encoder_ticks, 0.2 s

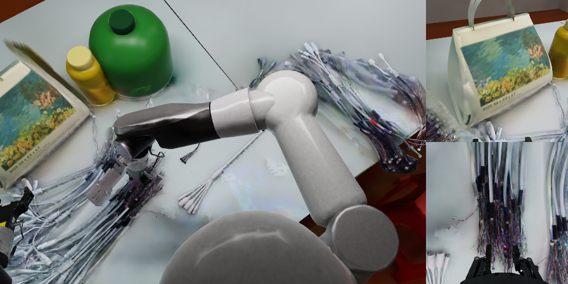R joints 89 15 -107 -76 36 39 51, 437 33 93, 0 23 -97, 97 22 5, 32. L joints -15 31 -3 -95 -15 54 -28, 567 317 169, 78 -24 -58, -29 -96 0, 69. Camera 108 2 1091, 28 -20 -94, -59 -81 0
3055,2219,830,1188,2457,2487,2625,32,1873,2397,2011,969,1882,2660,1734,69

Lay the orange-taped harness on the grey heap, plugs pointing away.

3078,2257,805,1169,2439,2475,2647,32,1873,2397,2011,969,1882,2660,1734,69
